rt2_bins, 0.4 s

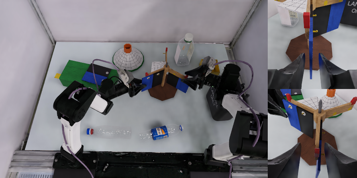R 357 -199 204, 47 88 -10, 88 -47 1, 45. L 359 -1 139, 45 -89 7, -90 -45 1, 22. Camera -180 27 983, 51 2 -86, 2 -100 -1

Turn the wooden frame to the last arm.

0 128 129 128 127 128 128 126 115 146 131 127 125 123 192
